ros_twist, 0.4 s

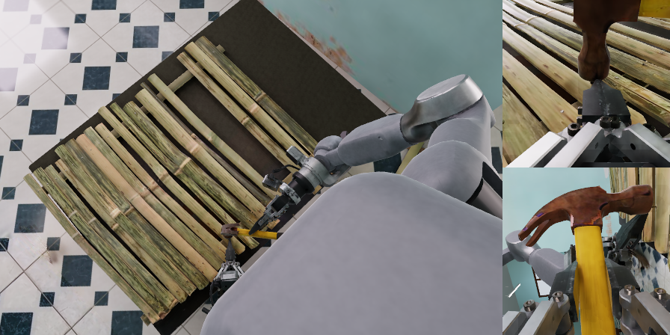R 197 -67 107, -2 100 -4, 0 -4 -100, 25. L 226 -12 43, 75 -61 -25, -63 -78 1, 0. Camera 103 25 1127, 21 -19 -96, -68 -73 0

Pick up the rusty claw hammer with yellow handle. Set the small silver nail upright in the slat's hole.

right_twist: {linear: {x: -0.005, y: -0.001, z: 0.036}, angular: {x: 0.00, y: 0.00, z: 0.01}}
right_gripper: {position: 0.000}
left_twist: {linear: {x: 0.002, y: -0.001, z: 0.001}, angular: {x: 0.01, y: 0.00, z: 0.01}}
left_gripper: {position: 0.000}
